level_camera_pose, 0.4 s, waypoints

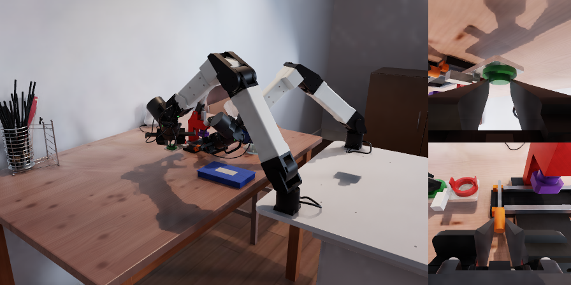R -40 475 1298, -65 50 57, 66 0 75, 15. L -151 443 1257, -6 68 73, -100 0 -8, 24. Camera 502, 0 33 94, 100 -1 0
R490619574435550557566500575015 L462611564494568573400500492024

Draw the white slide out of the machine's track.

R490619575435550557566500575032 L462611564495568573400501492000
